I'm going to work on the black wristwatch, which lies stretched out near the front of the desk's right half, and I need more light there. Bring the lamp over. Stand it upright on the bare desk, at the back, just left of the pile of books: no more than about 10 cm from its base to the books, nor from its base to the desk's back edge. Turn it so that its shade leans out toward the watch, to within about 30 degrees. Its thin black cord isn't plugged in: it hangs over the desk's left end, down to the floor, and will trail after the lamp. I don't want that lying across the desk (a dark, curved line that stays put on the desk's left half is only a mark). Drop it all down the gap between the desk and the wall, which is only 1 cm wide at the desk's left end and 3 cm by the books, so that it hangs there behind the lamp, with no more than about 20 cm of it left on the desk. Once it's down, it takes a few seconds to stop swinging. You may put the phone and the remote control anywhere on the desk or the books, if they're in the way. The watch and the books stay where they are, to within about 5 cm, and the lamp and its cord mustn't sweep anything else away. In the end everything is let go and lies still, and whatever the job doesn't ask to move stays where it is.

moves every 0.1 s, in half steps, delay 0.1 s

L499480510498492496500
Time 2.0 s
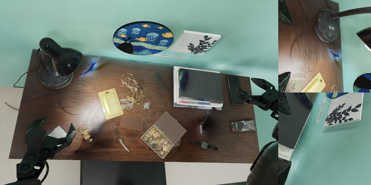C570 R655667320463556574590502543095e627625204 L467700277520561576597496478095e484610162

L497460520498484492500
L496424540497472490500e497484484
L493404548495464486500e497486488
L503386556497466484500
L495382558497460482500
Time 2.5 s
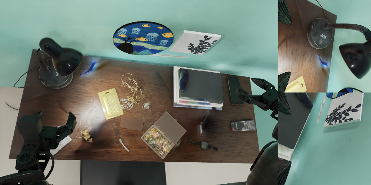C570 R655667320463556574590502543095e627625204 L465685284508564576599486502095e485610162

L494378568497458482500e535554558
L490378575499456484500e511564586
L486384583499458486500
L485392587499458486500
L481404599499458484500
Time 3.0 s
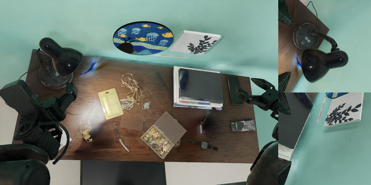C570 R655667320463556574590502543095e627625204 L465659299489569571587472540095e491622180

L484416607497456482500e487546669
L489432599497464482500e483528643
L500446584499474486500e482514609
L503472548502490494500
L507492516
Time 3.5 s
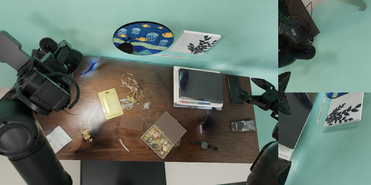C570 R655667320463556574590502543095e627625204 L461644318478573564568464564095e488630208

hold
hold
hold
L495514512
L491528524
L488540537e458494496
